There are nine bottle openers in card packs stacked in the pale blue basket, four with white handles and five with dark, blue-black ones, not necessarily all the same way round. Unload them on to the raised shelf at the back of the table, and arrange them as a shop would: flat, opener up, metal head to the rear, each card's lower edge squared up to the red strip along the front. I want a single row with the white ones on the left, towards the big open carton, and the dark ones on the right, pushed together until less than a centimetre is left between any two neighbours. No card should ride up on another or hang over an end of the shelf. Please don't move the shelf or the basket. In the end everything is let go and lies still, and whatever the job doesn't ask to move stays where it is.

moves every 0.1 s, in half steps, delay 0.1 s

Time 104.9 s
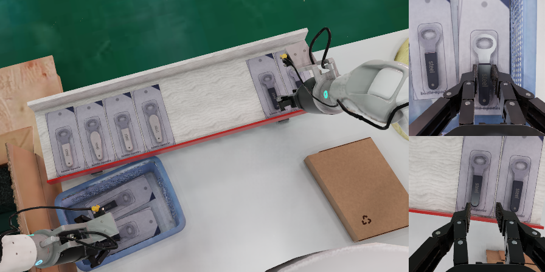C573 R557759347484593533592501540034e616652284 L455789270538591516540499408020e421671207

R554502514502506501500 L493436505
R541504509 L496436507
R529502505502502501500 L501430510500496500490
R528502507 L505420516
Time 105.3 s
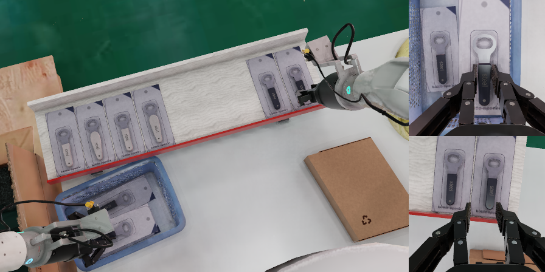C573 R567759350485592535593501537034e622653281 L455776270538591516541499409020e419665205

R520502502 L500450512
R504502500 L517466528503490499490
L535470543501478498490
L543464554502480497490
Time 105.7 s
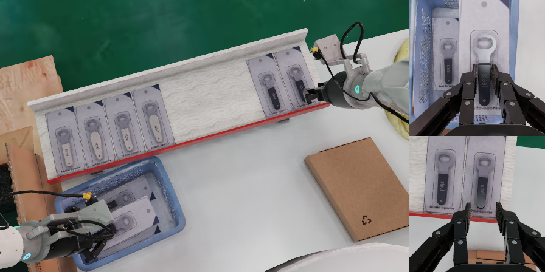C573 R570759350485592536593501536034e625653280 L458767273537591518548498412020e418661205

L543478554502480497490
L548490557502478497490
L552494555502480497490
L551494556500480496490
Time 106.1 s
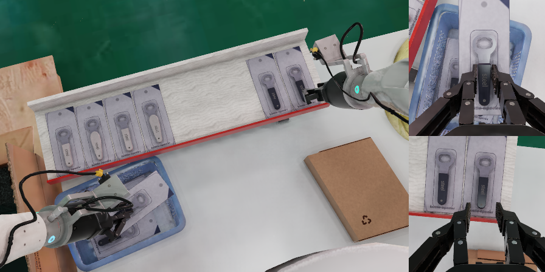C573 R570760350485592536593501536034e625653280 L467764284536590524562496422020e419660209

L553494557497480494490
L556494559498480492490
L556492559498480495490
L554494558497478496490
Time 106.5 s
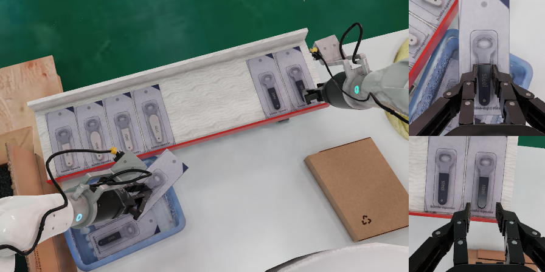C573 R570760350485592536593501536034e625653280 L476764294536589527575490434020e423661217

L557492557497480496490
L557492557497480496490
L556492559499478497490
L554492558501480498490
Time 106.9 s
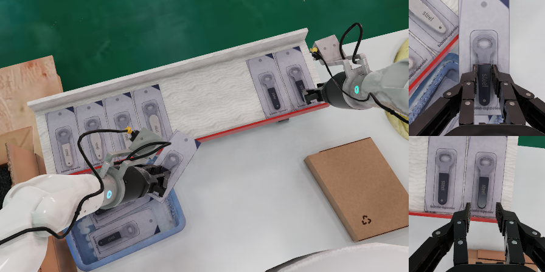C573 R570760350485592536593502536034e625653280 L486764305533589531585485450020e428661227

L555492557500480500490e540484555
L555492557500478500490e547482559
L554488556502482501490
L552490555504480500490
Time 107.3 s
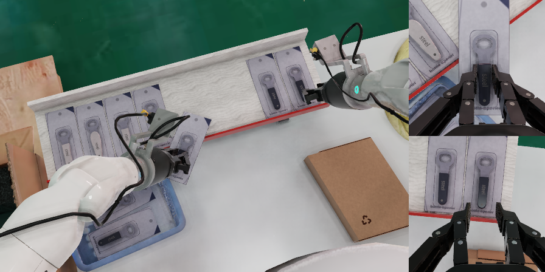C573 R570760350485592536593502536034e625653280 L496764315528589535593484466020e436660237

L554494556504476500490
L550494546506482501490
L551492547508482502490
L551494552509476500490
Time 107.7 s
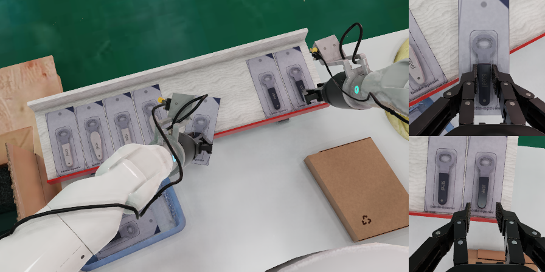C573 R570760350485592536593502536034e625653280 L505763325522588541597484484020e446660245

L550494542507484499490
L549498539503484499490
L547500547501476498490
L559494550502480497490
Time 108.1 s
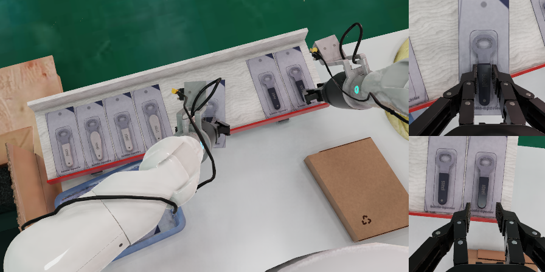C573 R570760350485592536593502536034e625653280 L512763335514587547599483501020e458661252

L566496546500482496490
L559500547500478496490
L561500542500480496490
L546498524499490497490
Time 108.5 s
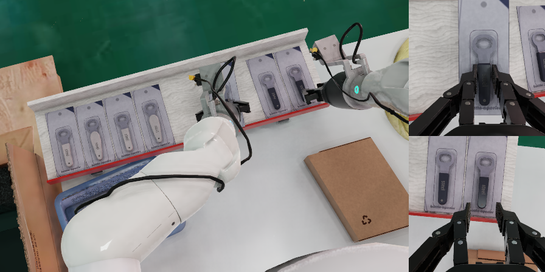C573 R570760350485592536593502536034e625653280 L521763345508586550597481517020e475662257

L538508514499492497490
L526516515499490497490
L529518514499492497490
L528514511501496498490
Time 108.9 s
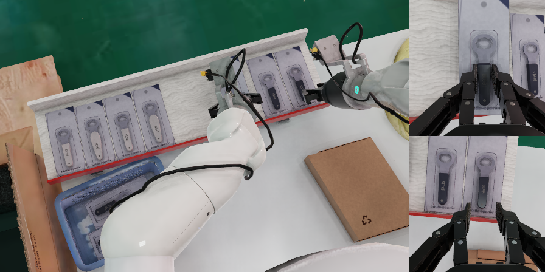C573 R570760350485592536593502536034e625653280 L526765349506586550595479525020e487664258

L525510509501496498490
L513506505
L506506501
L504510500
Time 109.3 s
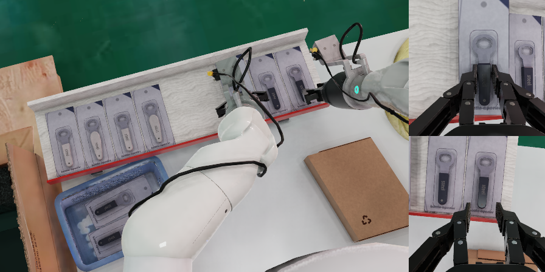C573 R570760350485592536593502536034e625653280 L530767351505586550594479527020e493665258

L502514501
L502514501
L502510501
L502504501
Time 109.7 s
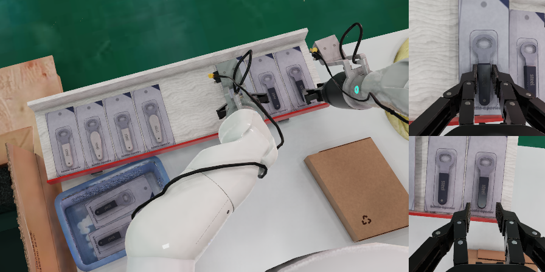C573 R570760350485592536593502536034e625653280 L530770350505586550594478527020e493667258

hold
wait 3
L503498499500500500506
L505498498
L508502498
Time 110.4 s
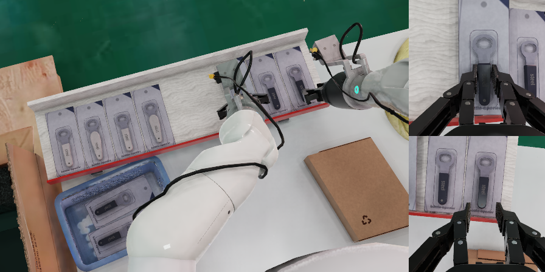C573 R570760350485592536593502536034e625653280 L531770350505586550594478527020e494667257

L506506497
L504508497
L501508498
L501504498500500500509
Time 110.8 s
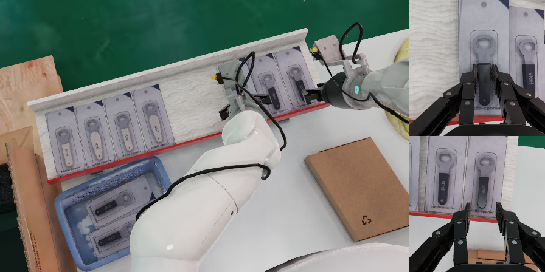C573 R570760350485592536593502536034e625653280 L532771350505586550594478527020e495667257

L501504498
L499504497499500502514
hold
L502502497500500500511
